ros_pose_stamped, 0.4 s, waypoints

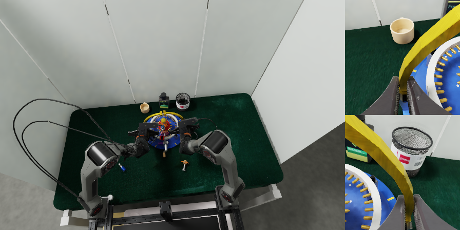R 404 -137 105, 91 -4 -40, 4 -98 20, 9. L 394 91 98, 86 5 -50, -1 -99 -11, 8. Camera -141 -42 1051, 53 -3 -85, -8 -100 -1
right_pose: {position: {x: 0.4039, y: -0.1374, z: 0.1051}, orientation: {x: 0.834, y: 0.073, z: 0.542, w: 0.074}}
right_gripper: {position: 0.0088}
left_pose: {position: {x: 0.3943, y: 0.0915, z: 0.0985}, orientation: {x: -0.867, y: 0.032, z: -0.496, w: 0.047}}
left_gripper: {position: 0.0081}

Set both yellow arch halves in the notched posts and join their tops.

right_pose: {position: {x: 0.4027, y: -0.1335, z: 0.1022}, orientation: {x: 0.829, y: 0.086, z: 0.544, w: 0.092}}
right_gripper: {position: 0.0000}
left_pose: {position: {x: 0.3940, y: 0.0909, z: 0.0974}, orientation: {x: -0.865, y: 0.040, z: -0.496, w: 0.059}}
left_gripper: {position: 0.0000}
